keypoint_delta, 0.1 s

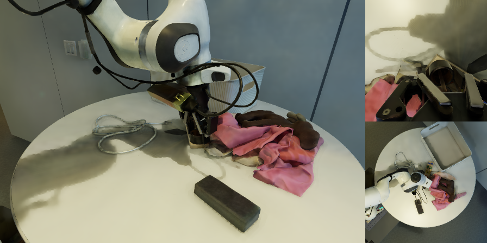R 54 314 551, 14 98 10, -61 0 79, 60. Camera 343, 1 44 90, 100 -3 0

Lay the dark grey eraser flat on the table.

R499495501498499503504499496
